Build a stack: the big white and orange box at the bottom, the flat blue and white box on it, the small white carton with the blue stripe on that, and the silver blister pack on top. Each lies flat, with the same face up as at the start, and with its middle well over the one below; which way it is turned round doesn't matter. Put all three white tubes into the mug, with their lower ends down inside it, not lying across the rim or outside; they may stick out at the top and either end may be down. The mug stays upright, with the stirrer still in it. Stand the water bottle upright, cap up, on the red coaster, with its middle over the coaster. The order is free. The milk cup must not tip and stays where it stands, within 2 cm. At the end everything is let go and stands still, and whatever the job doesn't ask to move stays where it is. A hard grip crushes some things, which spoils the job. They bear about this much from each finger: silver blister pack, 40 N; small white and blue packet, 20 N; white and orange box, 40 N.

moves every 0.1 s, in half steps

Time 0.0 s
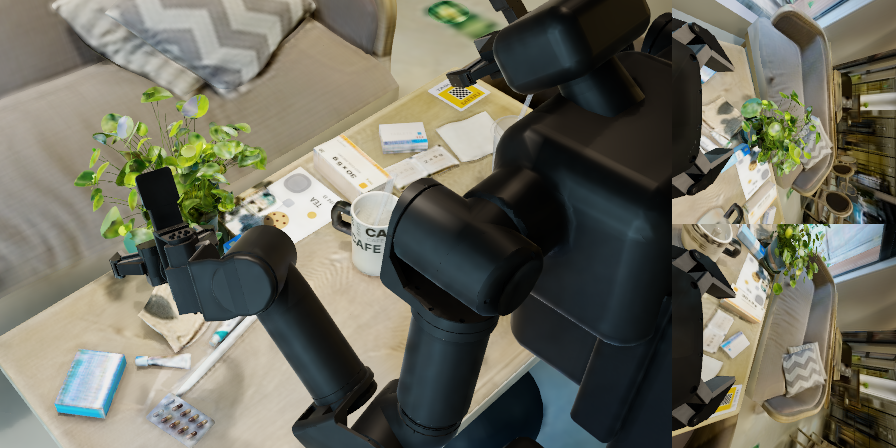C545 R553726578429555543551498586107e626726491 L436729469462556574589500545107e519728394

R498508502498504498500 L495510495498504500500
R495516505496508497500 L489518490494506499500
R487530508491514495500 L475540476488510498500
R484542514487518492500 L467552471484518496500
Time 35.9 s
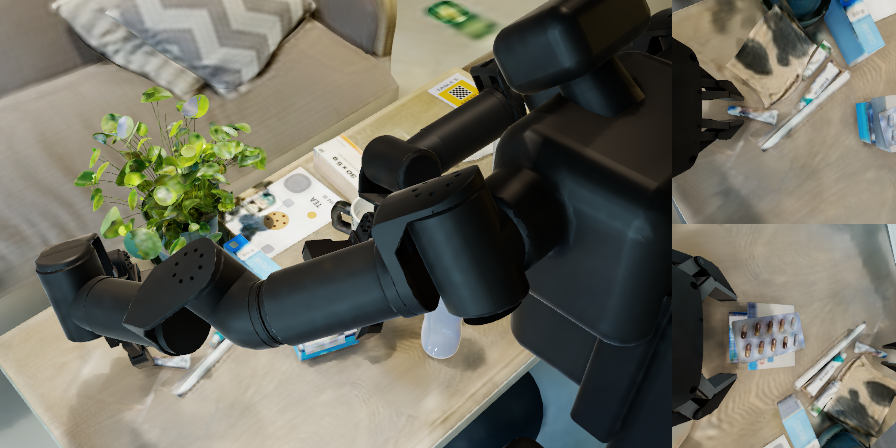C545 R505786477468594488464500593102e583699524 L425784459516599505525501403031e471691414

R500510498 L504506501e502498512
R500508498 L504506503
R496508497 L504508503
R496510497 L506512501
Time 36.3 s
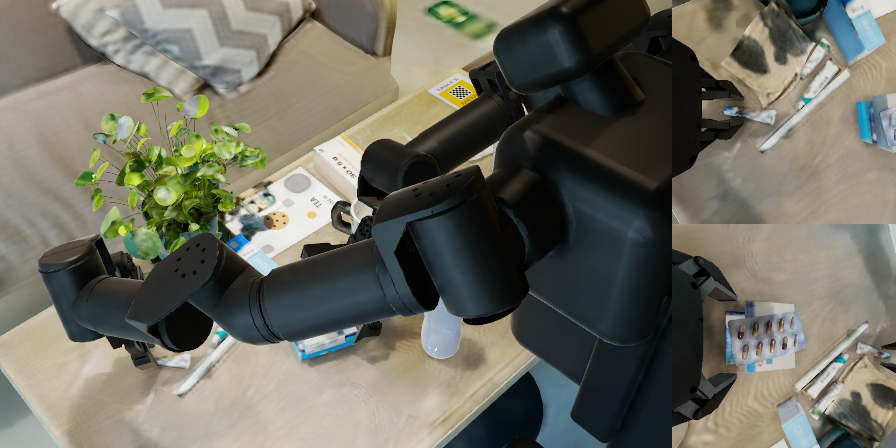C545 R504787477468594487464500593102e582699523 L426785459516599505525501403031e471692416

R498512498 L508512499
R498512500 L508512499
R500508498 L506508499
R500504498500500500466e505510495 L500504500500500500478
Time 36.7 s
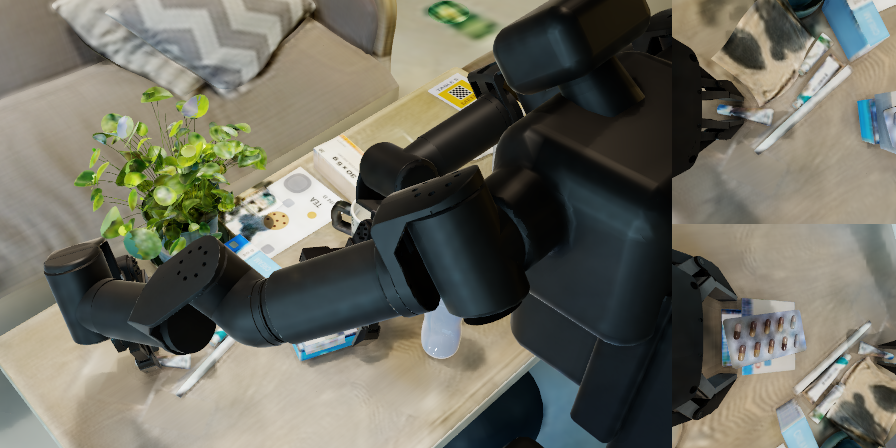C545 R504789477468594488464500593098e582700522 L427787459516599505524500403027e472692416

R500502498500500500466e505508495 L500500500500500500478e501498506
R501500496500500500474 L500500502500500500485
R500500500500500500492 L498500500500500500493
R500500500500500500492 L498500500500498500494
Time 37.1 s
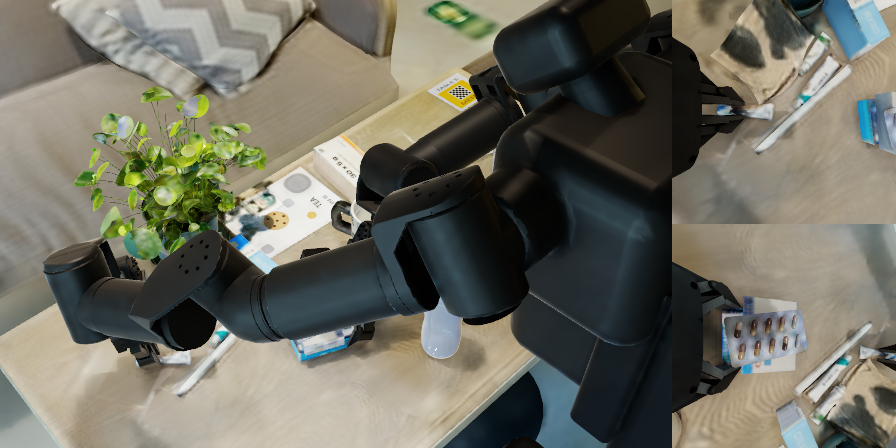C545 R504789477468594488464500593077e582701522 L427787459517599504524500403016e472692417

R500500500500500500492 L498500500500498500494
L500500502
hold
hold
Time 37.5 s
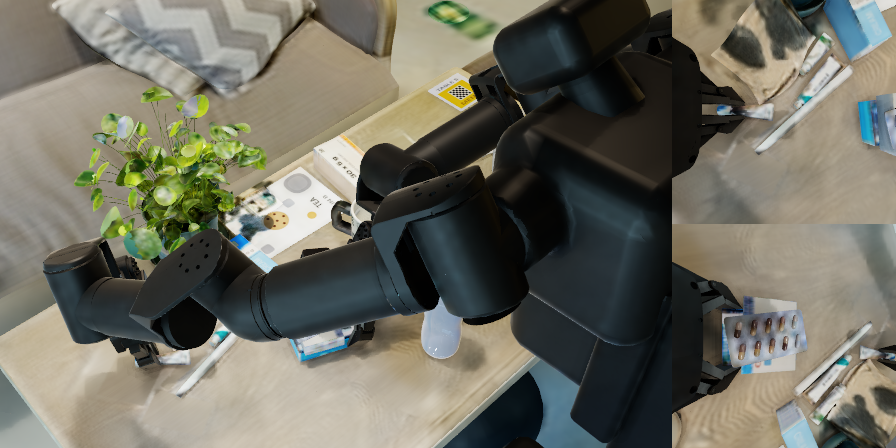C545 R504789477468594488464500593077e582701522 L427787459516599504525500403016e472692418

Le499502492
Le499504492
hold
hold
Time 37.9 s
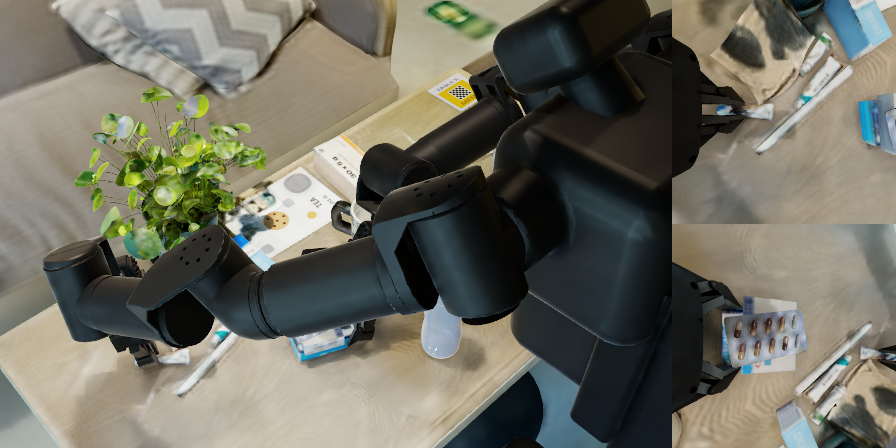C545 R504789477468594488464500593077e582701522 L427787459516599504524500403016e472692417

hold
hold
hold
hold
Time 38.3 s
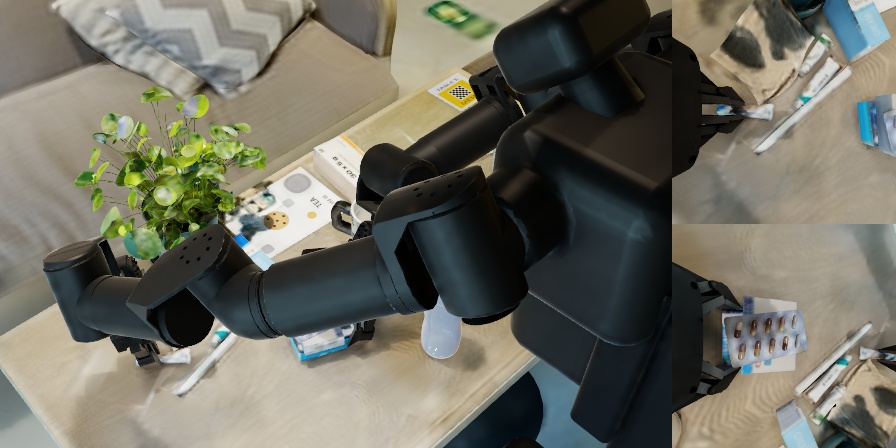C545 R504789477468594488464500593077e582701522 L427787459517598505525500403016e472692417

hold
R500494500
R500488500
R497470508500504500490 L498490498
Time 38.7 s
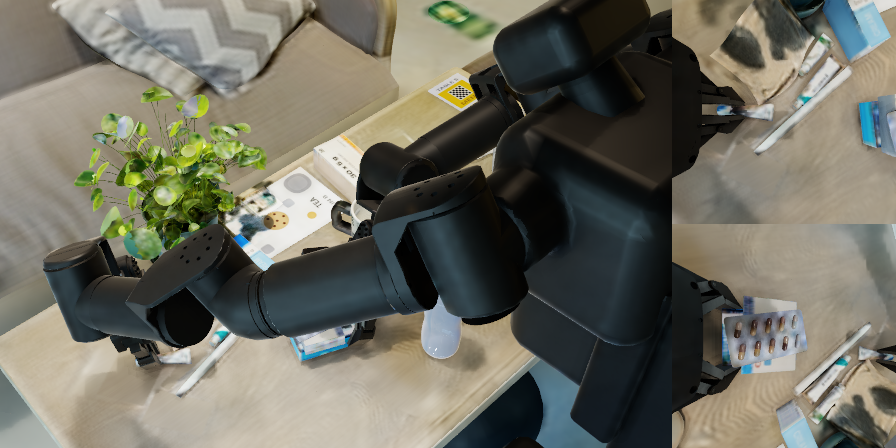C545 R504788477469594488465500594077e582700522 L427787459516599504525500403016e471692416

R496456516500506500490 L498480498
R488438529500512502490 L509464507501506504490
R487426539500516502490 L520452515503510506490
R485416552500522502490 L543438528504516513490
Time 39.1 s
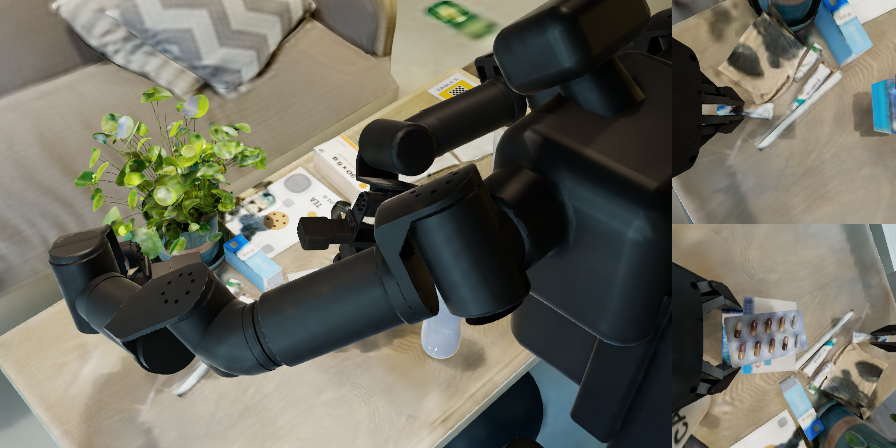C545 R503775483468594491474500597077e584698526 L429779461512599504522502402016e468691401

R486414563500524502490e520490519 L558430536504520517490
R486418573500524502490e519488521 L577430546506524519490
R490424575500526502490 L580434549507524523490
R492440572502522502490 L575448544506524519490
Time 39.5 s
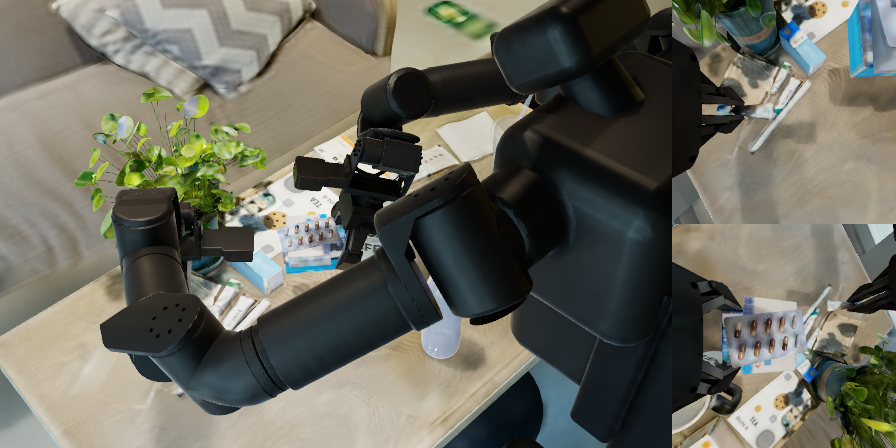C545 R502760497467594497491500600077e588695530 L442765470498600507506507400016e467688388

R496454564500518502490 L565458539504520515490
R500462561500516500490 L556464534502516514490
R498474542500512500490 L540480519501510508490
R498478542500512502490 L540480521503510508490
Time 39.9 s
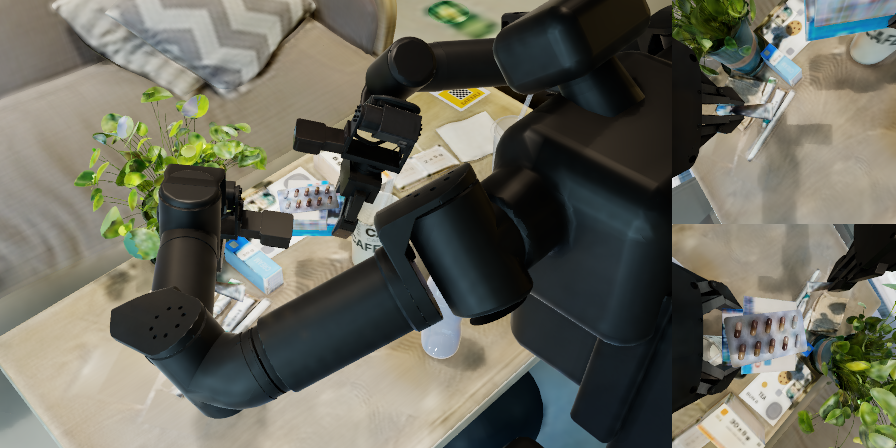C545 R502753507466594500501500600077e590691534 L451758476489599510496510401016e467688388

R503478553500514502490 L547474526502514512490
R503474569502518500490 L562470536502518514490
R500482544502512500490 L543482526501510508490e508518513
R502488545500510500490 L543480526503510508490e508518515
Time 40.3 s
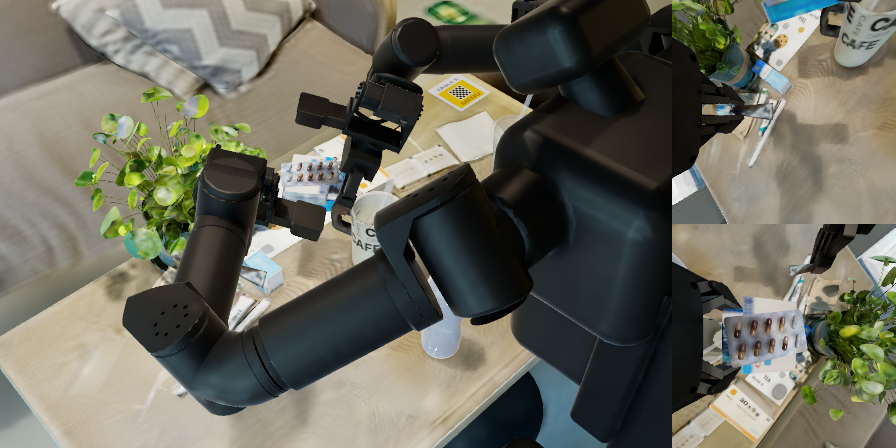C545 R502749517466594504510500599077e593689537 L460754481481597512487510401016e468690390

R508490558500514500490 L548476531502512512490
R511488572500518500490 L563472539504518513490
R506492545500512502490 L543482526503512508490
R506500545500510502490 L541482526501510508490
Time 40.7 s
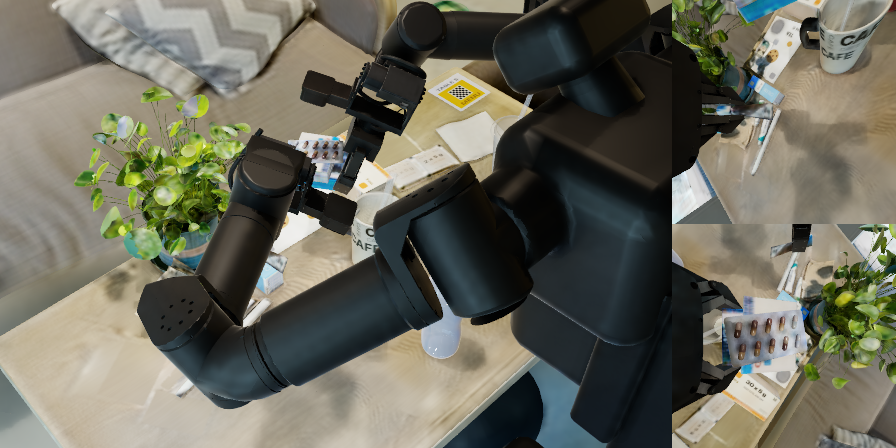C545 R504748528466594507520500598077e596687539 L469749487475595516478510403016e469693394

R511506554500514500490 L550480533502512512490
R515510569500518500490 L565476541504518515490
R508506543500510500490 L541486524501512508490
R513514542500512500490 L543486526503510508490
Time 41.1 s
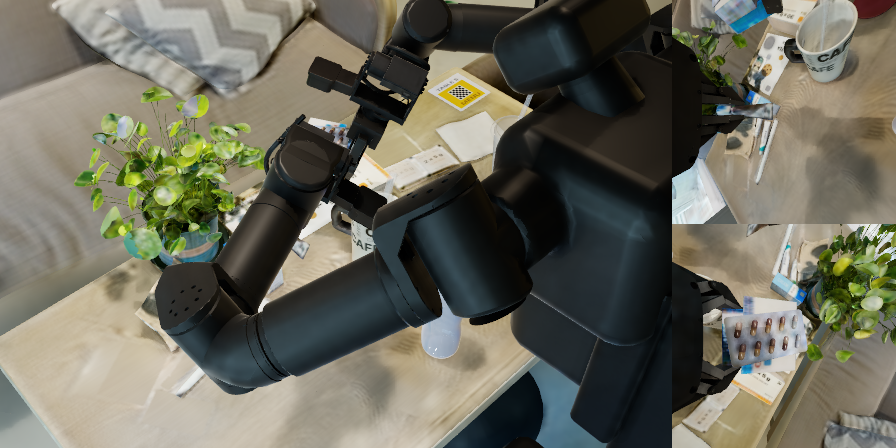C545 R506749538467594510528500596077e599686540 L478745493468593520469510406016e471695401

R513520550500514500490 L550482533502512514490
R520528563500518500490 L569480539502518514490e505500555
R513518540500512500490 L543486526503510508490e499490538
R516524534500510500490 L539488525503510510490
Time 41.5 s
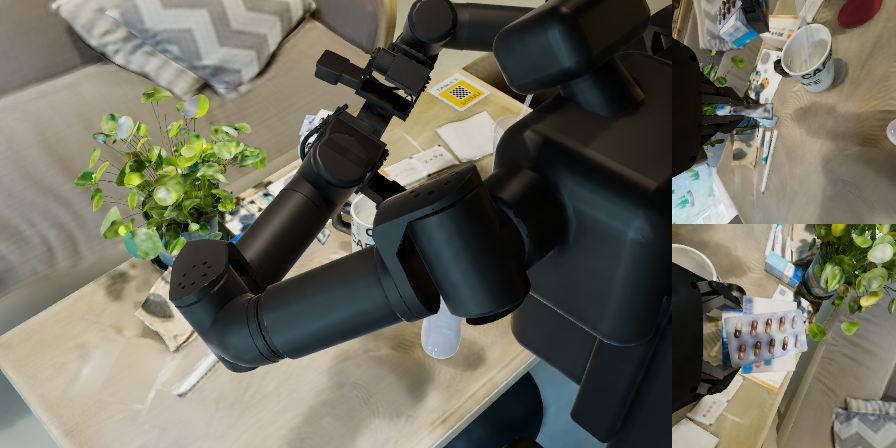C545 R509754547468594513537500593077e602687540 L488742499462589525460509409016e472695409

R515534542500514500490 L550488535502514514490
R523544554500518498490 L565488541502516514490
R516528530498510500490 L539494525501510508490
R515530524498510500490 L541498526501510510490e509490541
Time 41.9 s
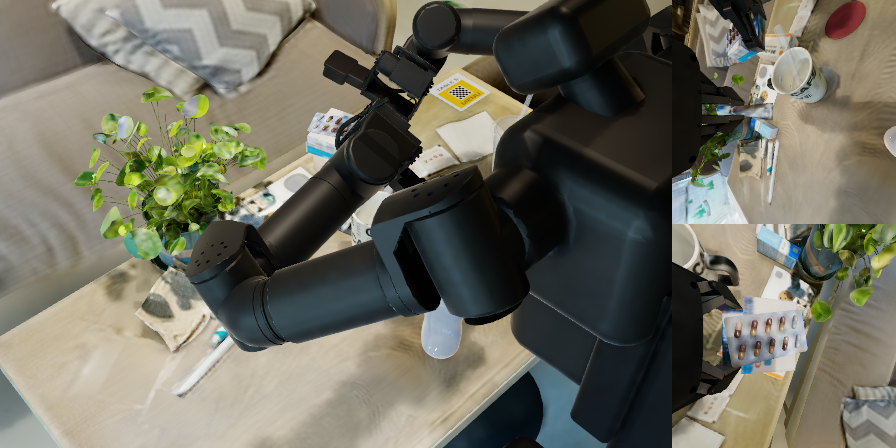C545 R512759555469594515545500589077e604688540 L497740505458586530452507412016e475697417

R516540530500512500490 L550496533502512514490e513490556
R520548533500514498490 L561494538502516514490
R515532522500510498490 L537498525501510510490
R508526513500506500490 L530502520501508508490
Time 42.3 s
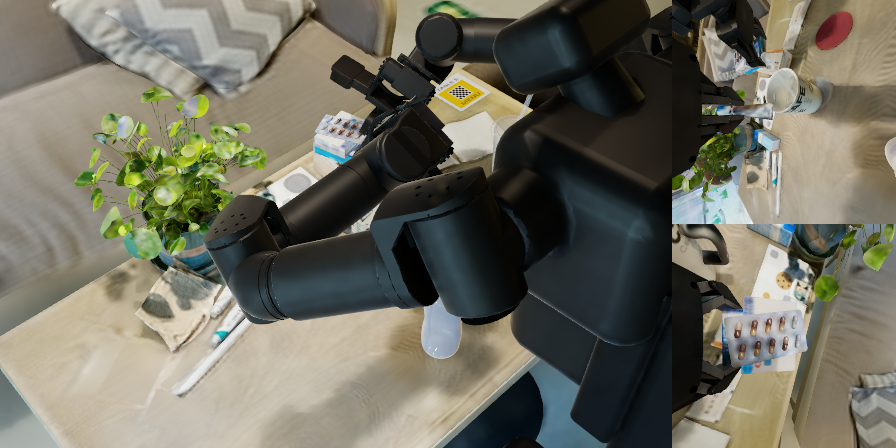C545 R515767561471594518552500585077e605690539 L507740512453581535444504417016e478696427

R505526509 L530502520501508510490
R509528507498504500490 L532502518501508508490e511486538
R507522507 L524502515501506506490e508482533
R505518507500504500490 L518500515501506508490
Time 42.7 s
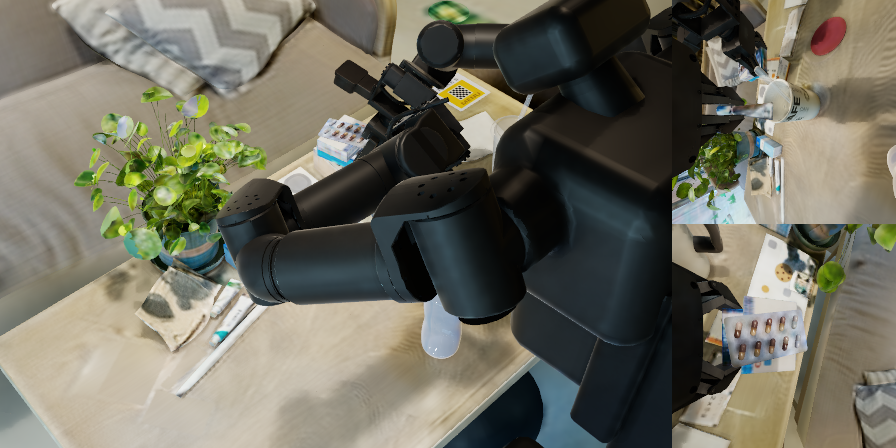C545 R516771563471594518555500584077e605691539 L513740515451578539440502420016e480694433

R502510502 L511500510
R500510498 L507502507
R500510500 L507502507500502502490
R502512500 L511502508e502484518
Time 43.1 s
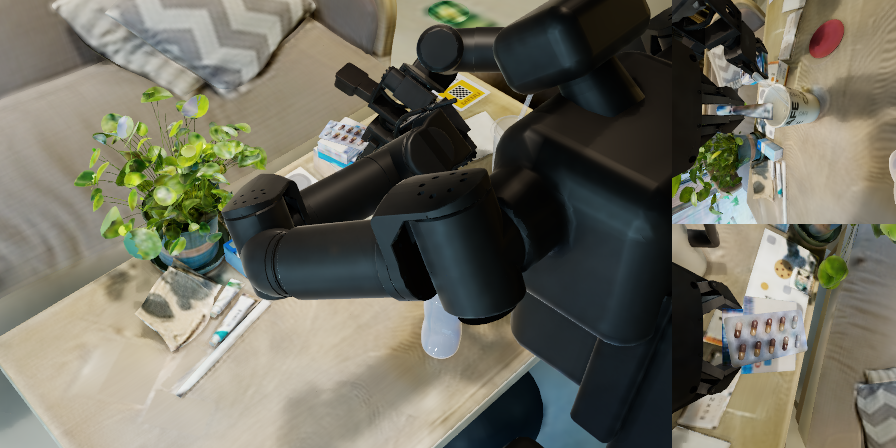C545 R516773563471594519555500583077e605692538 L515740517451577539439501421016e482694435

R502512500 L511502508499502504490e501482520
R500512498 L507500509501504506490
R500510498 L504500503
R500510498
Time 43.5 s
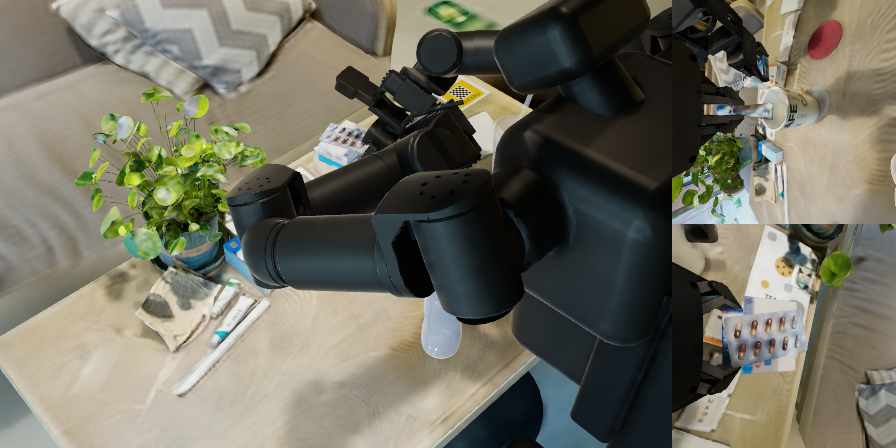C545 R516775564471594519555500583077e604692538 L516740518450576541438500422016e482692437

R500506500500500500522
R500504498500500500522 Le499490508
R500502498500500500517 Le499490508
R500502498500500500505
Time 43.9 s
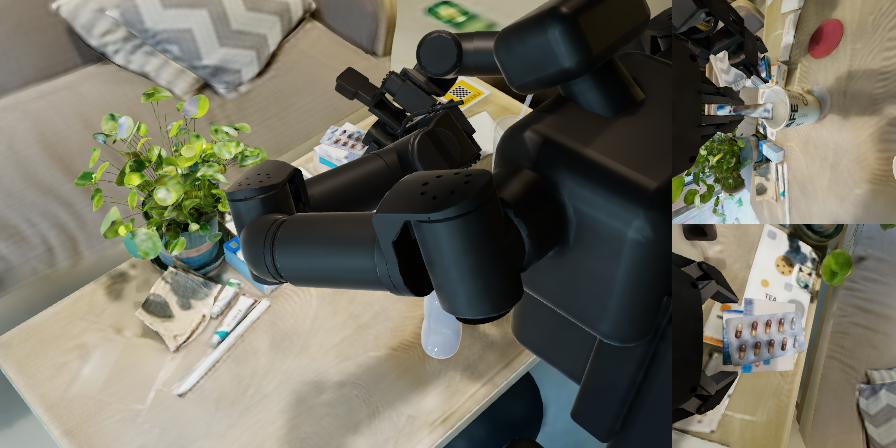C545 R516775564471594519555500583098e604692538 L516740518449576541438500422016e481691438

hold
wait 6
L500510502
L498520502
L496544499
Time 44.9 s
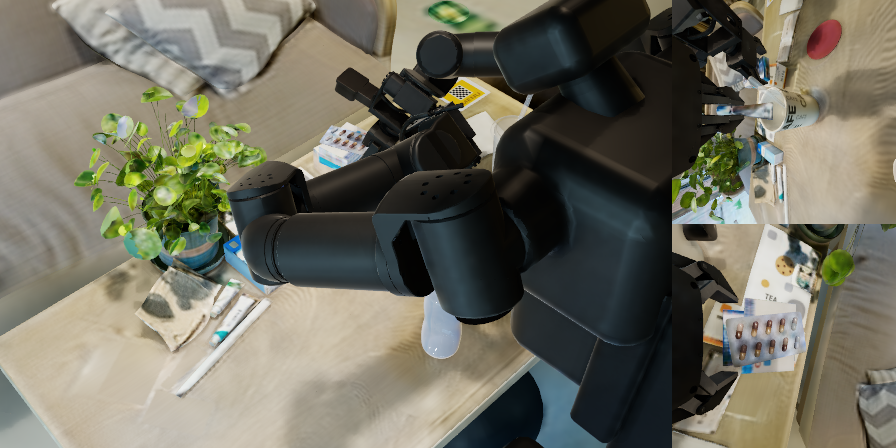C545 R516775563471594519555500583098e604692538 L516743518450576541437501422016e482691438

L496556499
L496544497
L496536497
L498534500e505504505
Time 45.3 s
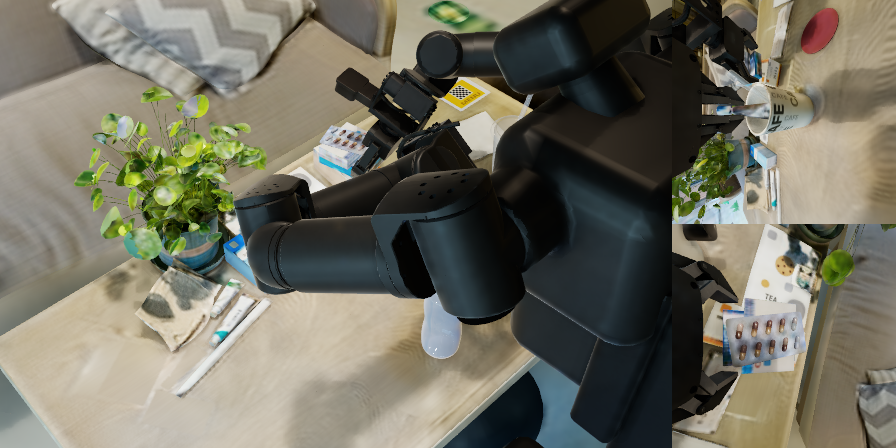C545 R516775563471594519555500583098e604692538 L516750519450576541437501422016e483694437

L499536496e505504505
L496526499
L496520499
L498516500
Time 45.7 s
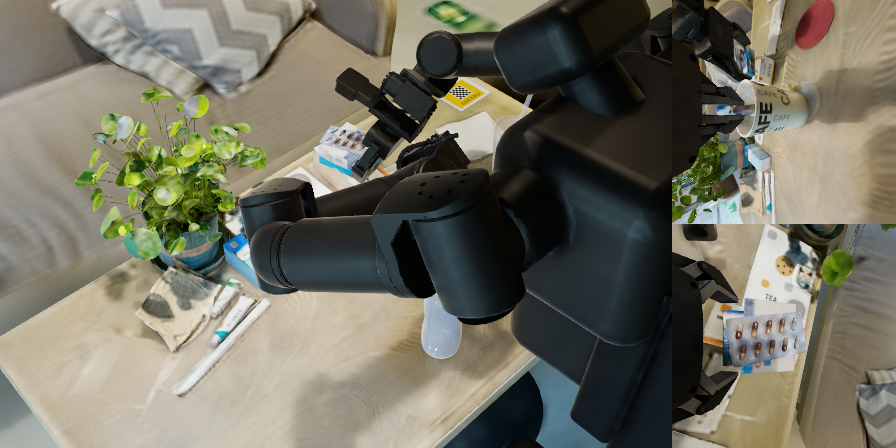C545 R516775563471594519555500583098e604692538 L516756518450576541437500422016e485695437

L498516498
L496516499
L498516498
L498514500
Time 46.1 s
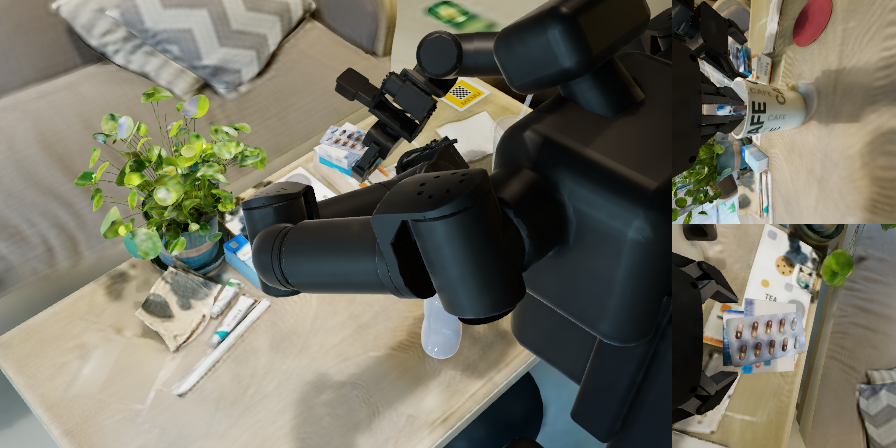C545 R516775563471594519555500583098e604692538 L516758518450576541437500422016e485696437

L498512500
L498508500498498500514
L498504498498498500507
L498502500500498500505
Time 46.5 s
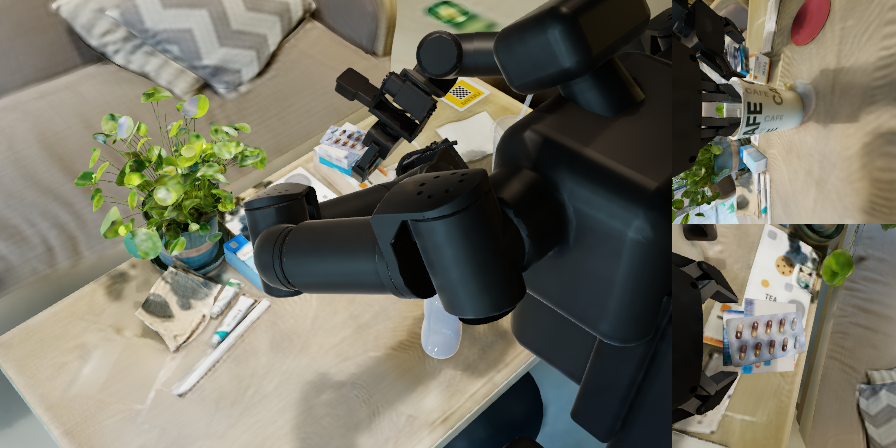C545 R516775563471594519555500583098e604692538 L516759518450576540437500422023e486697437

hold
hold
hold
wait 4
R500494500500500500505 L500492500
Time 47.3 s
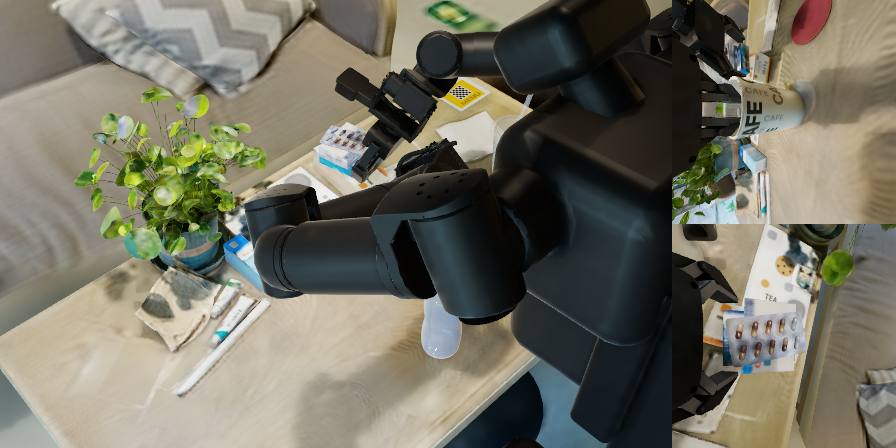C545 R516775563471594519555500583099e605692538 L516760518449576540438500421023e486697437

R500486498500500500505 L500482500
R504474497500500500507 L500464500
R508464499500500500505 L498450500
R513454496 L493448495503498494500
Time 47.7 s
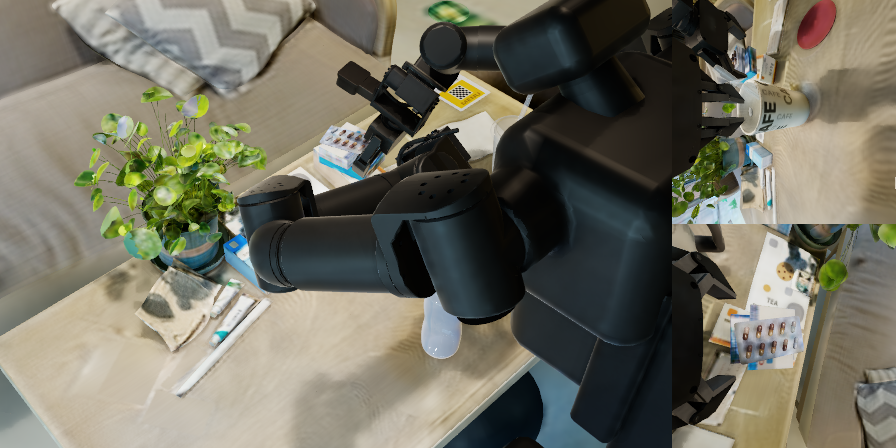C545 R517770562472594519555500583106e607691539 L516753518450577540439501421023e483694437

R517448492 L487452492503494490500
R520456488 L476470483504488482500
R522466489 L471484478505484476500
R520480488 L464500471506482471500
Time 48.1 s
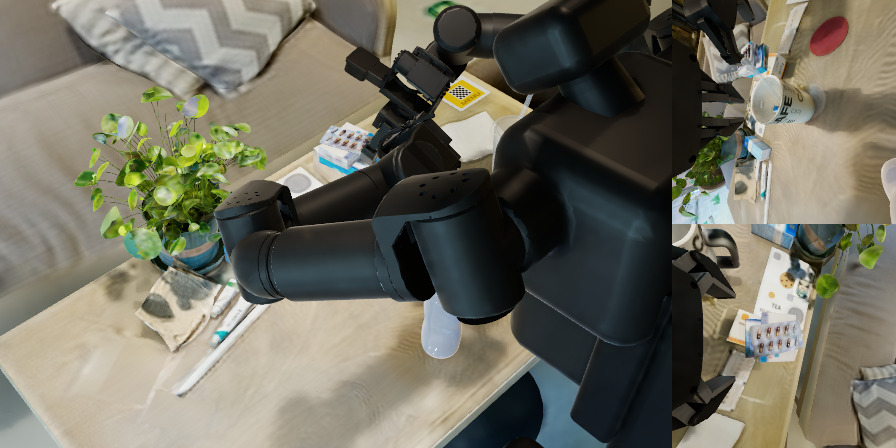C545 R521762560471594519555500583106e612690540 L511747515455581538446509417023e479693432

R515488492 L464508469508480469500
R511490489498496502500 L460512466506478469500e470500436
R509486491497492504500 L464514467506480469500e474498436
R517476482499484506500 L460510468508480471506
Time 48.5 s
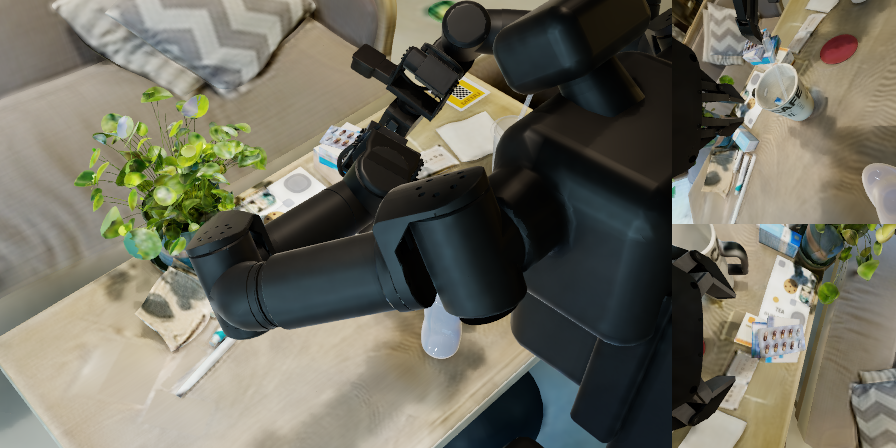C545 R523759558469594517553502585106e615689541 L504750509469588537462524411023e473693419

R524468475499478510500 L462512467506478469506
R529462464496472514500 L462514469506478469507
R534458458496468514500e564484501 L462512469508478469500
R535456452496466514493e565482499 L460514466508478469505
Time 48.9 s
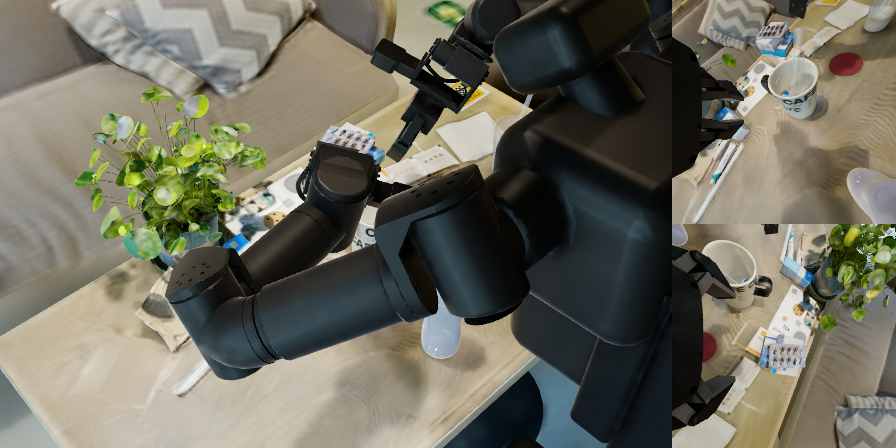C545 R528751549457590506531508595106e628685542 L495753502486592538486536408031e470694403

R533458448496466516493 L460514468506478469500
R533460446496464516490 L462514469506480471500
R532464444496466516494 L460514470508480471500
R530466443496466516492 L458518468506478471505
